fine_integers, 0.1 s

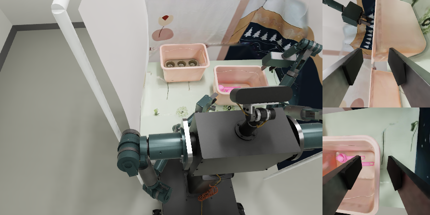R 529 -412 212, 29 7 -95, -8 -99 -10, 44. L 373 -66 166, 66 -75 -4, -10 -4 -99, 41. Camera -241 294 1157, 50 -4 -87, -7 -100 0
52878,-41197,21197,-30165,1506,-4375,4358,37260,-6582,16623,-7939,18394,-18377,4070

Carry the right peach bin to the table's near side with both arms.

52879,-41195,21199,-30164,1506,-4376,4384,36961,-6281,16533,-8071,18336,-18372,3911
